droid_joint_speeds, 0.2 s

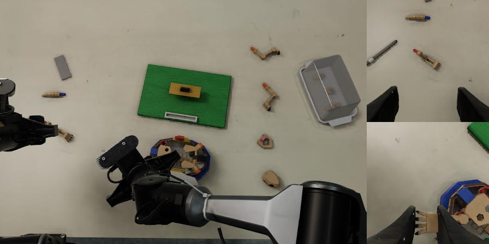R joints 77 110 -71 -33 40 63, 169 96 89, 39 22 -89, 58 -81 6, 23. L joints 5 59 -44 -3 56 5, 230 306 194, 40 1 -92, 4 -100 1, 57. Camera 7 -7 865, 33 1 -94, 0 -100 -1

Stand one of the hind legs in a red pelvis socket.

[0.00, -0.02, 0.05, -0.04, -0.05, 0.05, 0.66, 0.00, 0.00, 0.00, 0.00, 0.00, 0.00, 0.43]
